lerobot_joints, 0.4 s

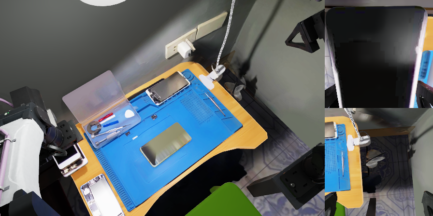R joints -13 75 91 -78 -6 -12, 280 -360 305, 48 -2 -88, 0 -100 2, 90. L joints -5 124 98 -57 -2 -9, 439 279 57, 11 3 -99, 8 -100 -2, 75. Camera 130 129 707, 36 -23 -90, -53 -85 0
{"right_j1.pos": -13.3, "right_j2.pos": 75.1, "right_j3.pos": 90.9, "right_j4.pos": -77.9, "right_j5.pos": -5.6, "right_j6.pos": -12.2, "right_grip.pos": 100, "left_j1.pos": -5.0, "left_j2.pos": 124.4, "left_j3.pos": 97.5, "left_j4.pos": -57.1, "left_j5.pos": -2.2, "left_j6.pos": -9.1, "left_grip.pos": 83}

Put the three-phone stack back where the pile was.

{"right_j1.pos": -13.3, "right_j2.pos": 75.1, "right_j3.pos": 90.9, "right_j4.pos": -77.9, "right_j5.pos": -5.6, "right_j6.pos": -12.2, "right_grip.pos": 100, "left_j1.pos": -5.3, "left_j2.pos": 125.7, "left_j3.pos": 93.1, "left_j4.pos": -49.4, "left_j5.pos": -1.4, "left_j6.pos": -8.4, "left_grip.pos": 71}
